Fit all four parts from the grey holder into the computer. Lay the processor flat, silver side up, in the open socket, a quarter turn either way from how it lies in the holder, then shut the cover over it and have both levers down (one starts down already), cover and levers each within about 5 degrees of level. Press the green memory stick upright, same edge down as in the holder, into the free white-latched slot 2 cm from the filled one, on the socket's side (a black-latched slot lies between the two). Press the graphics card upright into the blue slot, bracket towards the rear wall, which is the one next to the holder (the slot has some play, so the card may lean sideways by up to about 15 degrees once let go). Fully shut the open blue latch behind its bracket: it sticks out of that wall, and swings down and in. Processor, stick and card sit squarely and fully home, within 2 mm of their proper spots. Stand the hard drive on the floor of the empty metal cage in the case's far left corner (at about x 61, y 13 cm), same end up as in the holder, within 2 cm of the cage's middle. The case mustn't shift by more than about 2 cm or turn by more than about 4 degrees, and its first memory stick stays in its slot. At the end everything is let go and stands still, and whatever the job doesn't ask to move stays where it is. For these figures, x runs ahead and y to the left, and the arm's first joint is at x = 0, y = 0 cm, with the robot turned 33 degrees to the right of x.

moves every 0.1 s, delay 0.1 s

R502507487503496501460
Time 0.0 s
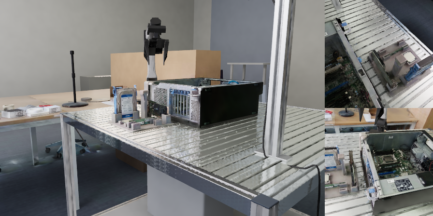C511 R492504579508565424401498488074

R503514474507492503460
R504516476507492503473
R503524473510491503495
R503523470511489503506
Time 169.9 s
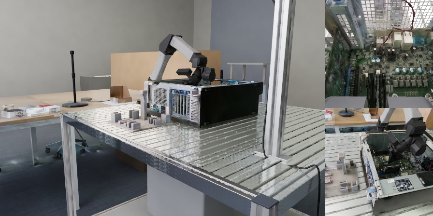C511 R531558579446571455439503579000

R500504503499499504500
R500504502499499503500
R500505502499499504500
R500505502499499504500
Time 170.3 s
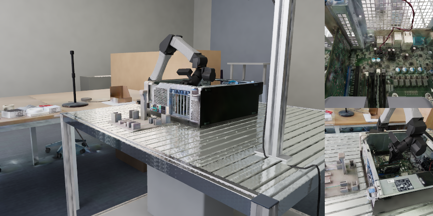C511 R531558579445570455439503579000

R500506501498499504500
R499507501499500503500
R499507500
R500507499
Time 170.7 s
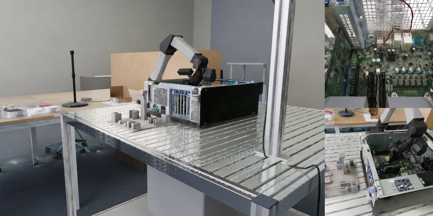C511 R532557580444568453438504578000

R500507499501501502500
R501507499
R502507498500500503500
R503508497
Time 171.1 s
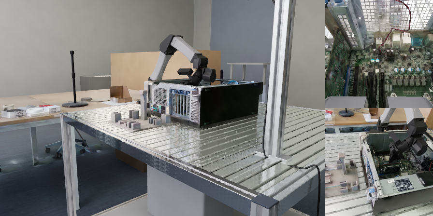C511 R531557580444568453439504579000

R503509498
R503507498
R503507498
R503507498
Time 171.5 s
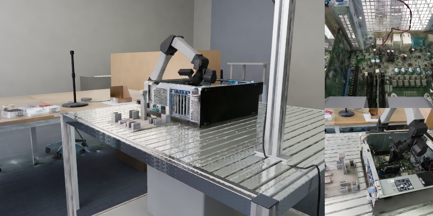C511 R531558580443566452438503579000

R503507499
R502507499
R503507499
R503506499
R502505500
R501505501
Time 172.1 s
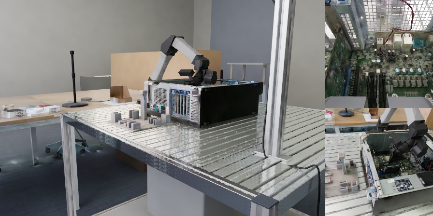C511 R531559579442565452438502578000

R501503501
R501503501
R501503501
R501503501
R501503501
R501503501
R501503501
R501503501
R501502501
R500502501
R500502501
R500502501
R500502501
R500502501
R501502501
R501502501
R500502501
hold
R499500500501501499500
R498498498502502498500
R499498499
R500498499
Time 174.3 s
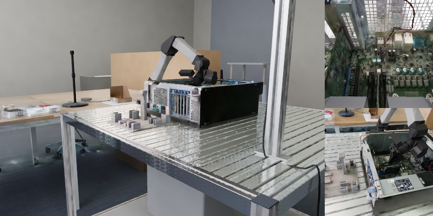C511 R532559579442566452438502579000

R499497499
R499498500
R499497500
R499497499
R499498499
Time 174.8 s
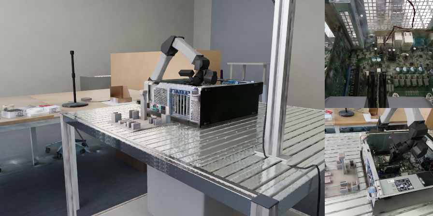C511 R532559579442567453439502579000

R499497499
R499497500
R499497499
R499497499
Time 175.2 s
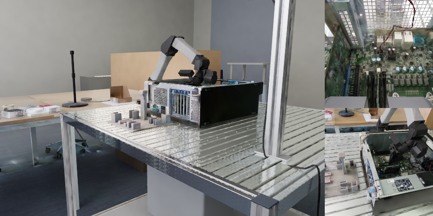C511 R532559579442568454439502579000

R499498499
R499498499
R499498499499500501515
R499498500499500501514
R500498499499500500512
R499496497497500501500
R498495497497500502500
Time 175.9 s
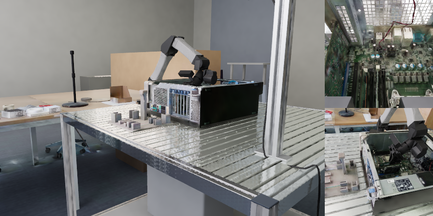C511 R532560580443569456440501580014

R498495497497500502500
R499495497497500502500
R499496497
R499497498
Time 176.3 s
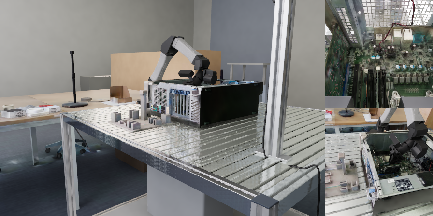C511 R532560579443568455440502580014

R500497498
R501498499
hold
hold
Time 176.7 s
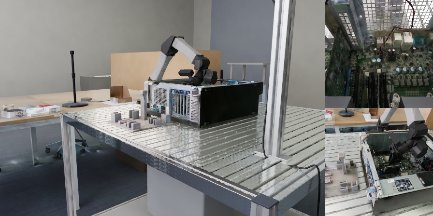C511 R532559579442567454440503580014

hold
hold
R499495501
R499489502
R500481501
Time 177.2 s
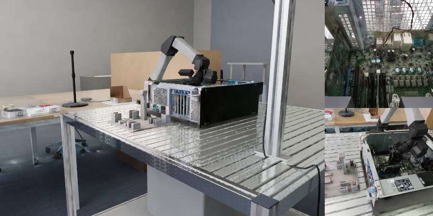C511 R531558579441567455440501580014

R502475499
R507473509501499494500
R512472519503498490500
R516474532507498485500
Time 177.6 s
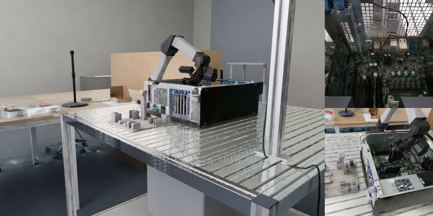C511 R531554580440567457440498580014

R521477541509498482500
R516486534508499486500
R512493536510499487500
R509497536511499488500
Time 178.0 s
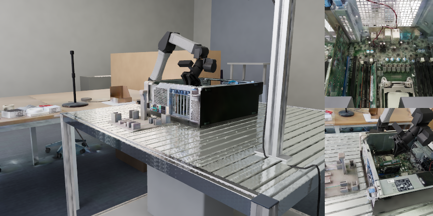C511 R536547588450577459439502579014

R509495538511499488500
R508493529508499490500
R507494526507499491500
R505496525507499493500
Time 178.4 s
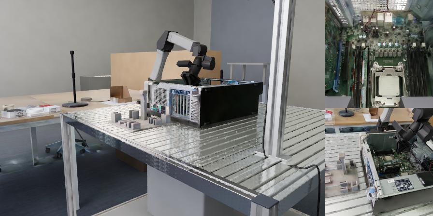C511 R538546595457584466438501579014

R504496525507499493500
R505495523506499493500
R504495521505499493500
R503495520505499494500
